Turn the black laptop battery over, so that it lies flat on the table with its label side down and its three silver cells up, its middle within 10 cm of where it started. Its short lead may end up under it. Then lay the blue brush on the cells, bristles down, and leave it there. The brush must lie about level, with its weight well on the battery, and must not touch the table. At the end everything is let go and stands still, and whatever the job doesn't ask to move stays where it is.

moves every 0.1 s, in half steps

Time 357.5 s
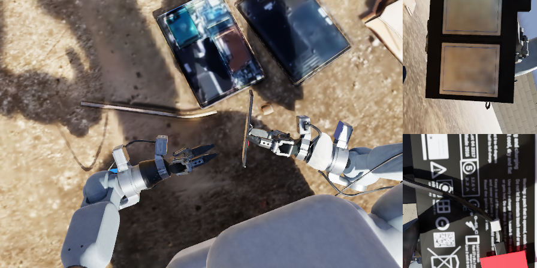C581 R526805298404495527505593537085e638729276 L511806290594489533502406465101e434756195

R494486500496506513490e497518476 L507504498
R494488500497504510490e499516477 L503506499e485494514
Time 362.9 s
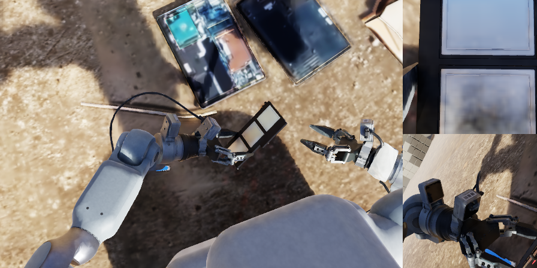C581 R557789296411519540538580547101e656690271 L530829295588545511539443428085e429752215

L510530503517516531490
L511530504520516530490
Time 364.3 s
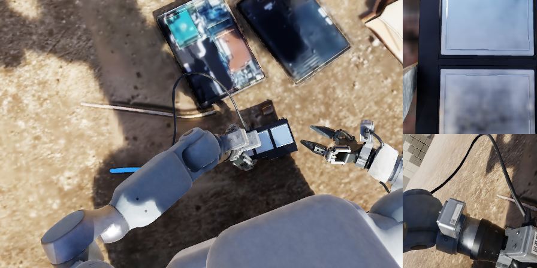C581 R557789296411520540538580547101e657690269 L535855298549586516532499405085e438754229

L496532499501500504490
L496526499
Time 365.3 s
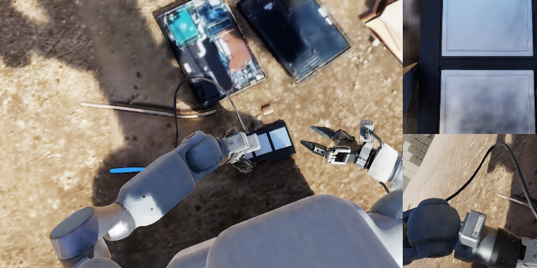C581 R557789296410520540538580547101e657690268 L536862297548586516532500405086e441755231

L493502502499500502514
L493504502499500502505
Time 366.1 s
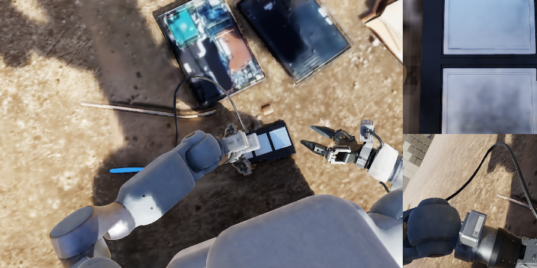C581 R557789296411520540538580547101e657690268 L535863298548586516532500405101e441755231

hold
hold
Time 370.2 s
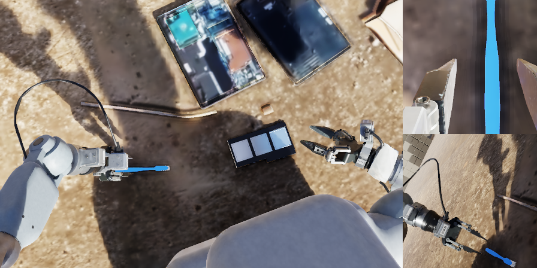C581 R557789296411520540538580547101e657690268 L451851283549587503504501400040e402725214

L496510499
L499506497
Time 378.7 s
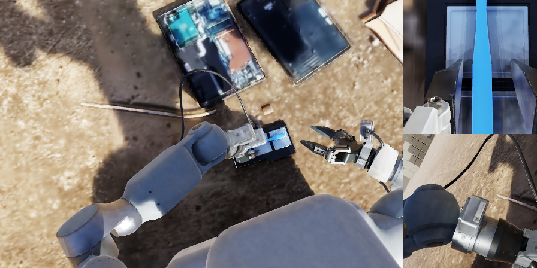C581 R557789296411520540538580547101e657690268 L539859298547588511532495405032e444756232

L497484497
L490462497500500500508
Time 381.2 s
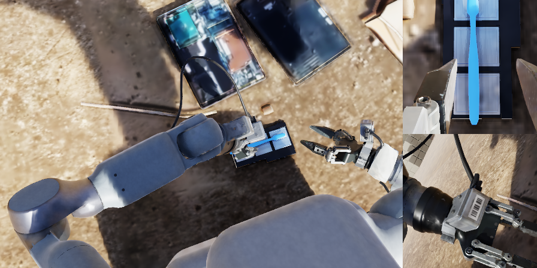C581 R557789296411520540538580547101e657690268 L535830297547587511531495405039e425738245

hold
hold
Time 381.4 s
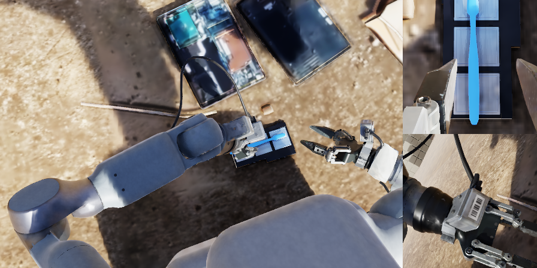C581 R557789296411520540538580547101e657690268 L535830297547587511531495405039e425738245

done
